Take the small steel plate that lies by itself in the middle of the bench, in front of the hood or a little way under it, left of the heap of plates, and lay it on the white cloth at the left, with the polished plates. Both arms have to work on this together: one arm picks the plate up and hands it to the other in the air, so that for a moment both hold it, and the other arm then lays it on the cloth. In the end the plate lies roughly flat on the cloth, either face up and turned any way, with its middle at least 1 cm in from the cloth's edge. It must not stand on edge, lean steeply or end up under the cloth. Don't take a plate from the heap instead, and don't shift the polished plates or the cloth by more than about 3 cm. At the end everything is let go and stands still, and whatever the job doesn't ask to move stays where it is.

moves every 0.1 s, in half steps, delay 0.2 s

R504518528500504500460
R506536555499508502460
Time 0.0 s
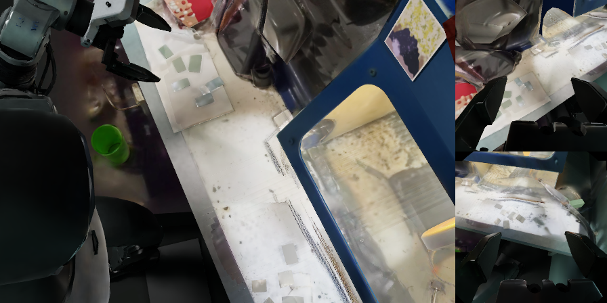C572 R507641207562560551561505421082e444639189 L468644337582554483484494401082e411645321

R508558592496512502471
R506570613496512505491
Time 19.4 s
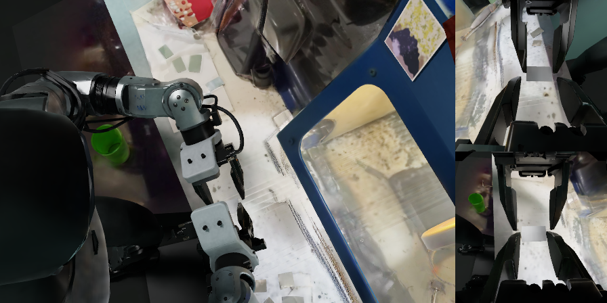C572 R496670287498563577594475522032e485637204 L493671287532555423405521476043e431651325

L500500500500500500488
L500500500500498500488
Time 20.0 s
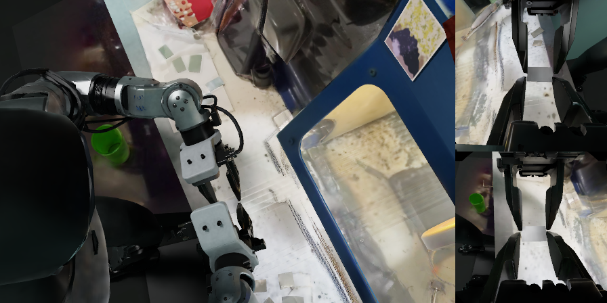C572 R495670287498563577594476523032e485638204 L493671287533556424406522475032e431651325

L500500500500500500504
hold
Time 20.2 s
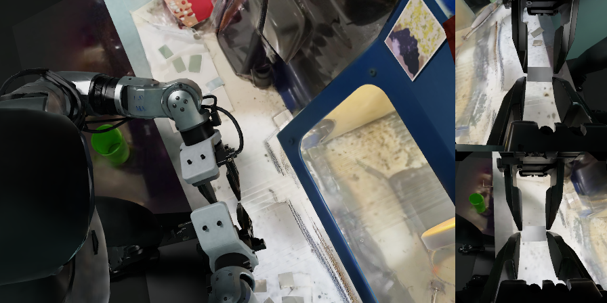C572 R495670287498563577594476523032e485638204 L493671287533556424406522475032e431651325

hold
R500500500500500500515
R500500500500500500515
R497500500500498500511
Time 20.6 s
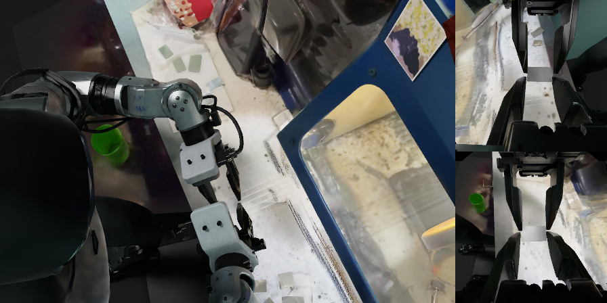C572 R496670287498563577594475522036e485638204 L493671287533556424406522475032e431651325

hold
hold
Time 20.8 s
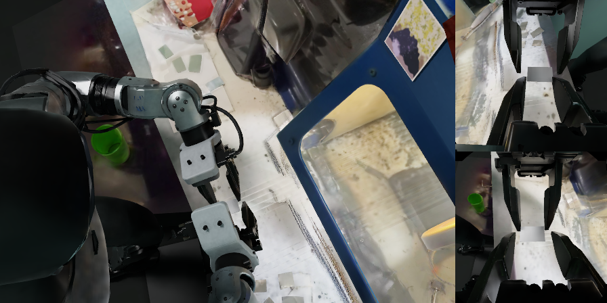C572 R496670287499563578594475522046e485638204 L493671287533556424406521475032e431651325

hold
hold
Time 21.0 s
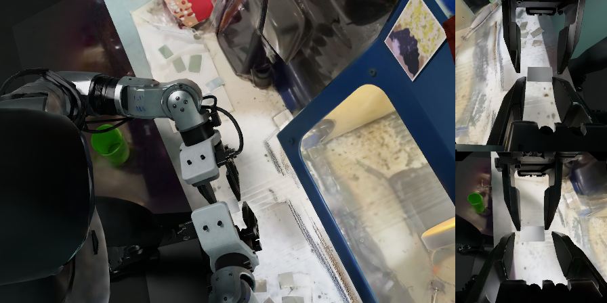C572 R496670287498563577594475522046e485638204 L493671287533556424406521475032e431651325

R505498481 L493498525
R511498463 L484498551
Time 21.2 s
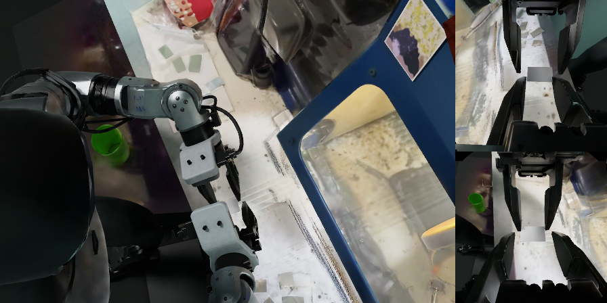C572 R496670287498563577594475523046e485637204 L493671287533556424406521475032e430651325

R518496443502516507500 L472496589496488502500
R518490441509530515500 L465492612494476505500
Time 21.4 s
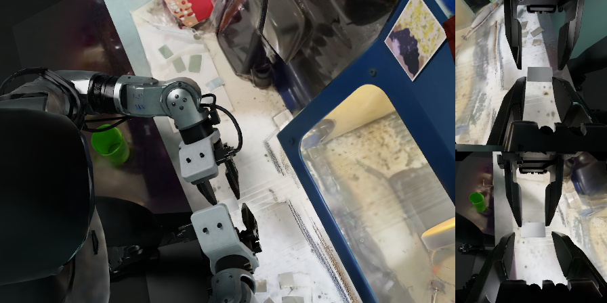C572 R497670283498564577594475523046e484636201 L491671290532556424405521475032e428650325

R518486438511542521500 L457492631492460507500
R521482440514544521500 L455490637491450505500
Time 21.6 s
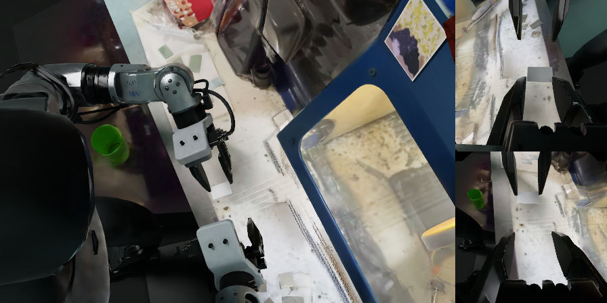C572 R499671277502564577597479515046e480635196 L487672299535556425406517469032e424648326

R522482441514546521500 L450496633490444507500
R523482440516548522500 L450500628490442510500e448468493
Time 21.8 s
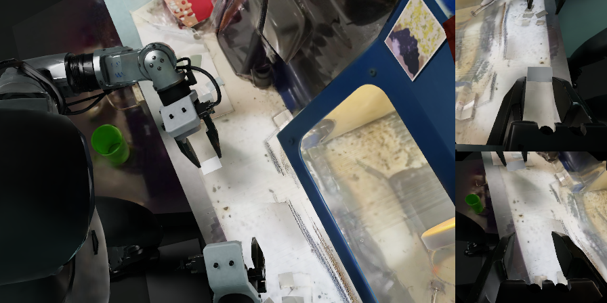C572 R500671271509563578599485501046e475633192 L482672310543555429411513456032e418645326

R521482446515546519500 L454512609489442511500e457474490
R521484450514542518500 L460520595489442511500
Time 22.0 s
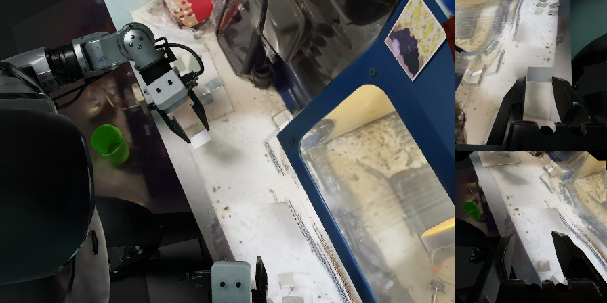C572 R502671264516561578599492486046e470632188 L477672320553554435419508442032e413642325

R515484474510526510500 L470530575490440510500
R509488489505512504500 L471542561490440513500
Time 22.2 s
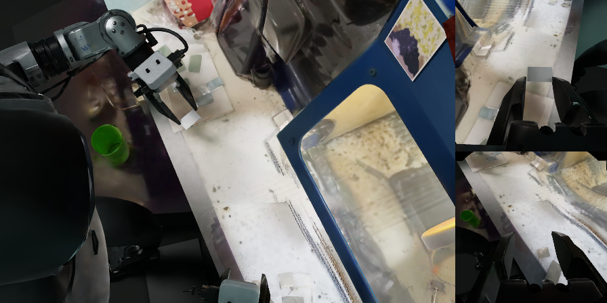C572 R504670259523560577596498473046e466630186 L473674328560555442429503429032e410641324

R503494500 L478550541494460511500
L484554531498480506500
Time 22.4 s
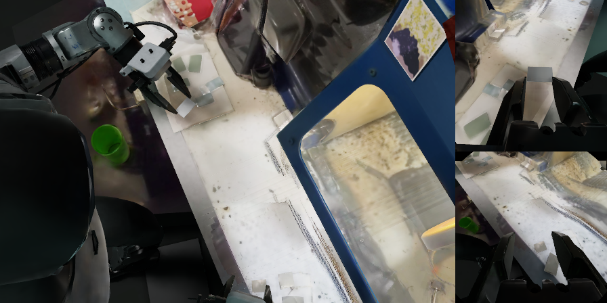C572 R506669258526558577595500469046e465629185 L471677333568555451443498418032e408641322

L488550519502496504500
L488544509
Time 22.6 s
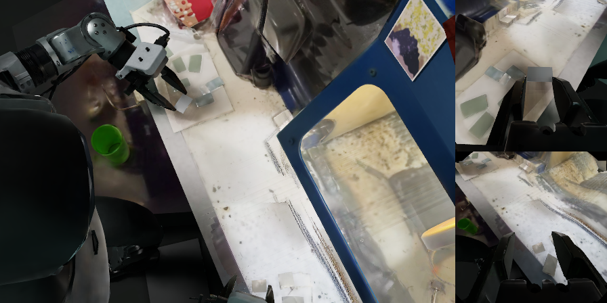C572 R506668258526558577595499469046e465629185 L470681335571555456449496414032e408643320

L490532503
L492524501
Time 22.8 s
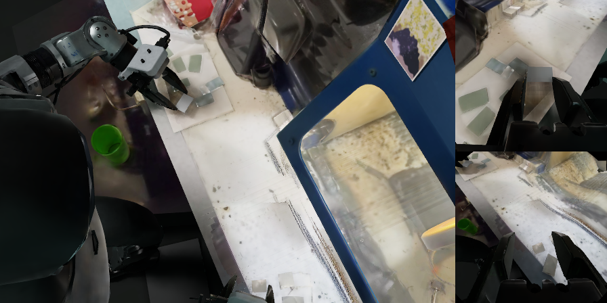C572 R506668258526558577595500468046e465629185 L470685336571555457450497414032e409644320

L493514502
L493510502
